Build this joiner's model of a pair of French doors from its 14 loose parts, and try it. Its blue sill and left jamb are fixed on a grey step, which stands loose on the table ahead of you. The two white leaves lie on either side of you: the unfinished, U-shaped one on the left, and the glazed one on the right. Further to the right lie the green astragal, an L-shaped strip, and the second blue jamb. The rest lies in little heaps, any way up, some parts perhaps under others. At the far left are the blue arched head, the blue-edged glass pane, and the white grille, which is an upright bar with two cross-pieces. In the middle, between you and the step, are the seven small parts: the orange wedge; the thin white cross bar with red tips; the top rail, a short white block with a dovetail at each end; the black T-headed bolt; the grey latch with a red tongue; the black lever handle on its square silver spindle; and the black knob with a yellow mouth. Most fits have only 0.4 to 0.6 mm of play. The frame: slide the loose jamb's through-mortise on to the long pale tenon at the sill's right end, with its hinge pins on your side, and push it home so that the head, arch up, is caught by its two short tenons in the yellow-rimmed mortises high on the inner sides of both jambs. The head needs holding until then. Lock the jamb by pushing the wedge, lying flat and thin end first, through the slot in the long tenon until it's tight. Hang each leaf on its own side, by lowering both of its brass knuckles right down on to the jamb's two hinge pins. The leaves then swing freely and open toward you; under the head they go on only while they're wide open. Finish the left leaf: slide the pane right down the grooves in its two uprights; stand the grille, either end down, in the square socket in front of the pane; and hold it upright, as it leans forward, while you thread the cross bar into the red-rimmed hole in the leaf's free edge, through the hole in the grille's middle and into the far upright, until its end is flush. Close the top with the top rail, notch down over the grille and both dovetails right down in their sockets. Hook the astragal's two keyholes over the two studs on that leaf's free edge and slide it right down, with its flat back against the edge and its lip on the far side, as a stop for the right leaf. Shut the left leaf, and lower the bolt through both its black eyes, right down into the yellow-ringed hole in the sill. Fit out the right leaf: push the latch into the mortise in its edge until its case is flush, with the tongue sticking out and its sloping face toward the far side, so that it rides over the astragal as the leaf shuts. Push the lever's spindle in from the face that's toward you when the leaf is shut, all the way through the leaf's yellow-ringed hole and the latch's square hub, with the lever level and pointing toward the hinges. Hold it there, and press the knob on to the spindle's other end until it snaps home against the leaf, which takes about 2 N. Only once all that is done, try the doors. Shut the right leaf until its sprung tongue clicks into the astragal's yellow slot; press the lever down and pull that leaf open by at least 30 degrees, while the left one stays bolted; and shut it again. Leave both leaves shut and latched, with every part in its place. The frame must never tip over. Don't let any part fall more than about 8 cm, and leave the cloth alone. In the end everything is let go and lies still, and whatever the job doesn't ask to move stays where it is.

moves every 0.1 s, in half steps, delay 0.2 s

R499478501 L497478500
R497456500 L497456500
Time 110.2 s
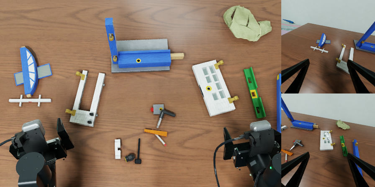C571 R567691290491543590599493514091 L436691295478536590596495526091

R486444501499494499500 L506442505494504500500
R476432500500490497500 L513426512496508502500
R455458497491484495500 L518444519485510502500
R443482494485480492500 L521464524475512501500
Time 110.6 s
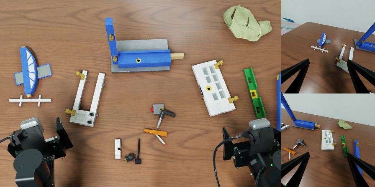C571 R565689289487546588598493518091 L436689295478540589596495527091

R437500495483480492500 L521478527469514502500
R440504497483484492500 L520480529469514502500
R460494502491492495500 L518478525482512502500
R456492506493492496500 L521476527482514502500
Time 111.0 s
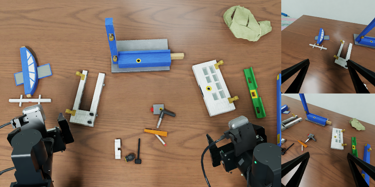C571 R552691286474558577592492537091 L438687298482557580597499523091

R445490507491488498500 L523478529477516501500
R451490507493490499500 L518476527482514502500
R448494504490488499500 L521478530483514501500
R437494505489484501500 L524480530479516500500
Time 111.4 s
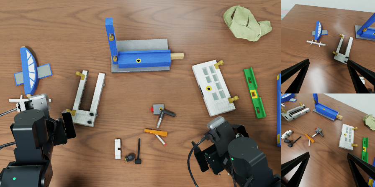C571 R544696284469568567587491549091 L440689300485570570598503518091

R442492504490484502500 L521476530483514501500
R436496502489482501500 L521478533482514499500
R424498501486476501500 L524482533476516500500
R432488503490480505500 L521478533484514499500
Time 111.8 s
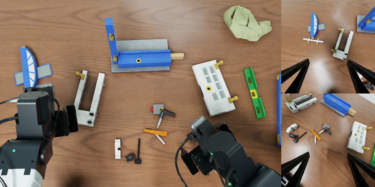C571 R536701283467576556581492558091 L442691303489581557599505512091

R431496499486478504500 L523482534482516499500
R421500498485474502500 L524484533474516498500
R416498500486474504500 L529492542469518499500
R426498498487476505500 L532500545469520499500
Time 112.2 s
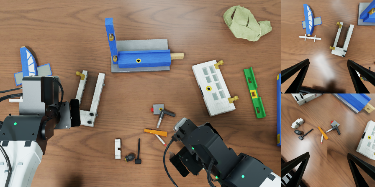C571 R528705281465583543574496567091 L445692305491590543600507506091

R448484504496484507500 L536514546467520497500
R462476509500488508500 L538528548467520497500
R472474510503492508500 L539540546467518497500
R476474511503494508500 L540546545467518497500
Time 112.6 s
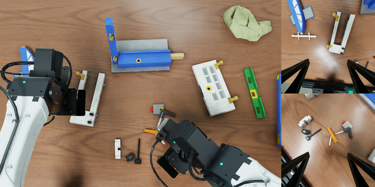C571 R520709280463587532567501574091 L449696310494598520600507497091

R479476511505496507500 L530526535479514497500
R479474511505498507500 L527522533481512497500
R485480511505498507500 L526520531484510497500
R490488505 L526518531487510496500
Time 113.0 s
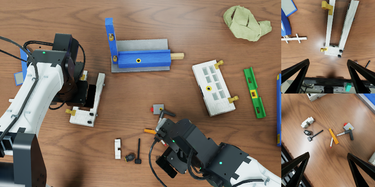C571 R519707280461587531565502576091 L453705314495600500599505490091

R496496502 L524520521484510497500
R499498501 L521516522487510496500
R499498501 L520512523490508496500
L519512520490508496500
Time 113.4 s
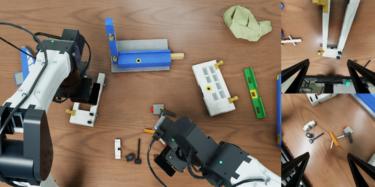C571 R517706281459586532565502576091 L455710316495599489599504486091

L518508522493508496500
L518510522493508496500
L518510519494508497500
L518510519494506497500
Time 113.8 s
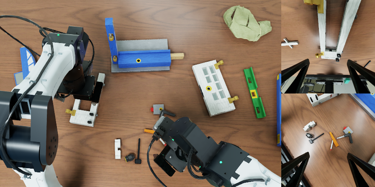C571 R517706281459585532564502576091 L456712317495598482599503484091

L518510519493506496500
L518508519496506496500
L515504516498506496500
L512498514500506497500
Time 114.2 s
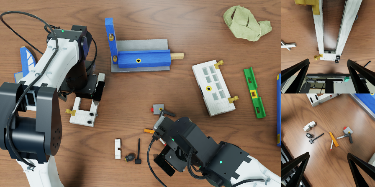C571 R517706281459585532564502576091 L457715318494597477598502483091

L512496514
L512498514
L511500512
L509500508
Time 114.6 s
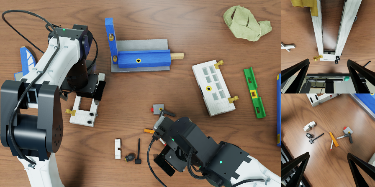C571 R517706281459585532564502576091 L458715319494597477598501482091

L506500505
L503498503
hold
hold
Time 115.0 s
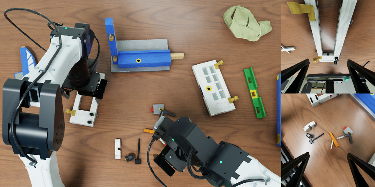C571 R517706281459585532564502576091 L459715320495597477598501480091

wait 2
L500510497
L498518493
L498522490
L498526487
L498526487
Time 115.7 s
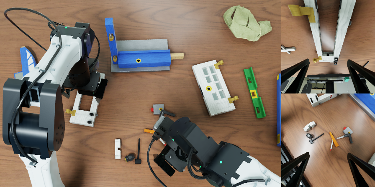C571 R517706281459585532564502576091 L459715320495597478598500480091

L500528492
L498524490
L498524487497500500500
L498524487
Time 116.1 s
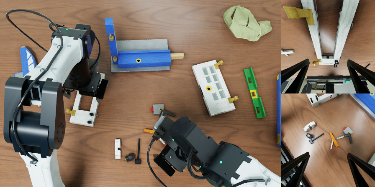C571 R517706281459585532564502576091 L459718321495597478598500480091

L498522485
L496516483
L498514485
L498514485
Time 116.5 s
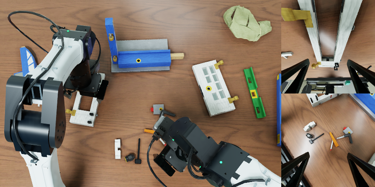C571 R517706281459585532564502576091 L459719321495598479598500480091

L498514485
L498514485
L498510487
L498504493
L500502497
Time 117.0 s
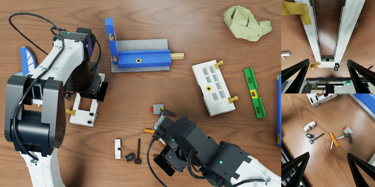C571 R517706281459585532564502576091 L459721320495597477598500480091

hold
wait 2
L500506500
L500510500
L500516497
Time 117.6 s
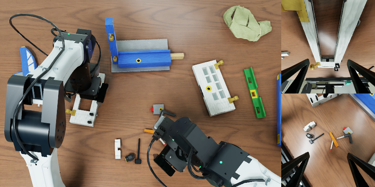C571 R517706281459585532564502576091 L459721319495597477598500480091

L500520497
L500516497
L500516497
L500516497
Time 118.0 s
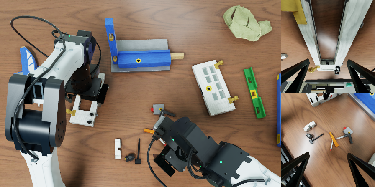C571 R517706281459585532564502576091 L459723319495597478598500480091

L500514497
L500512497
L500512497
L500508497
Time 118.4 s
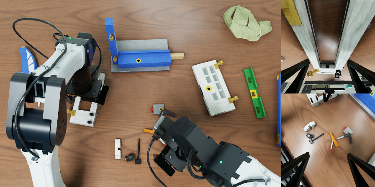C571 R517706281459585532564502576091 L459726319495597477598500480091

L500506497
hold
hold
hold
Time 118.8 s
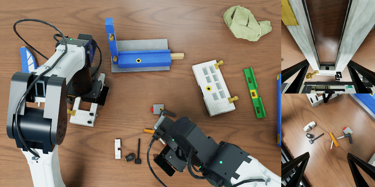C571 R517706281459585532564502576091 L459727319495597477598500480091

hold
L500500500501500499460
L500500500501500499460
L500482506501500499460
L502462513504500498460
L502452510504500498460
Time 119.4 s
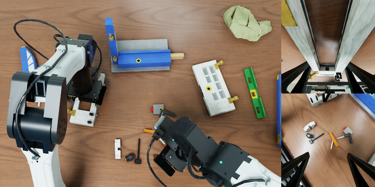C571 R517706281459585532564502576091 L459727319495597477598500480074

L502444510504500498490
L508432515513502495490
L514420521519502491490
L514426523522502490490
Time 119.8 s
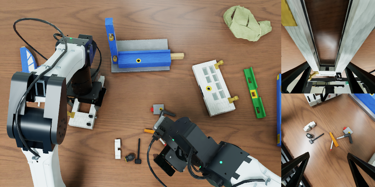C571 R517706281459585532564502576091 L459725316495596472598499480074

L510442522519502493490
L505460518514500496490
L502468515511500497490
L502468515511500497490
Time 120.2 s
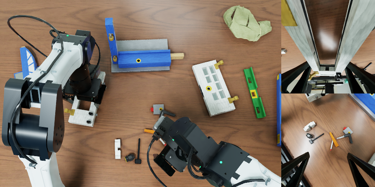C571 R517706281459585532564502576091 L460720317498597477598497479074

L502468515510500498490
L502470515510500498490
L502478513508500500490
L501486511
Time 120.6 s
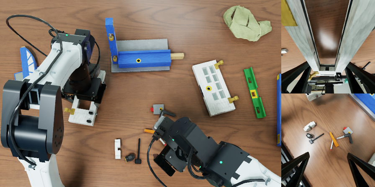C571 R517706281459585532564502576091 L460718318498598478598497479074

L500494506
hold
hold
hold
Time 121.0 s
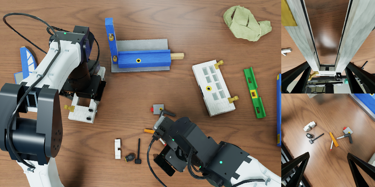C571 R517706281459585532564502576091 L461715319499598481598497479074

L505490486503500494490
L511478470505502488490
L518462462510502482490
L524458462513504480490
L528460469514504478490
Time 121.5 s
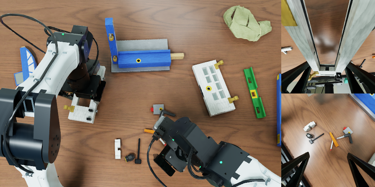C571 R517706281459585532564502576091 L461712318502599485598495479074

L530460470514504478490
L523468478516502474490
L518476486517502472490
L515488495517504472490
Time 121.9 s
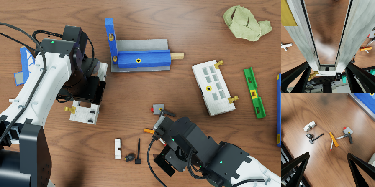C571 R517706281459585532564502576091 L465701315512599497596488476074

L513498498514504472490
L510504498513504474490
L510506498512506475490
L510504498512508475490
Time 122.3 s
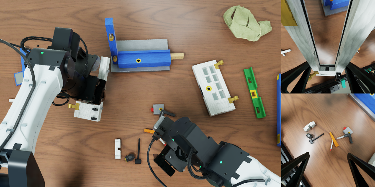C571 R517706281459585532564502576091 L468696316524596511594479472074

L510504498513508477490
L510504498513508477490
L510504498512508478490
L511504499514508478490
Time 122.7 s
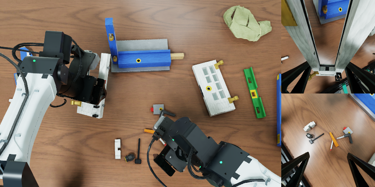C571 R517706281459585532564502576091 L470693318535592520590473466074

L513504501514510478490
L511504499514510478490
L510504501517510478490
L511504499517510478490
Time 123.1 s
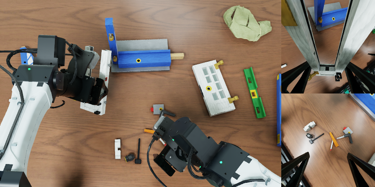C571 R517706281459585532564502576091 L472691320544585528586469459074

L513502498516512479490
L513502498516512479490
L511502499516512479490
L510502498517512481490
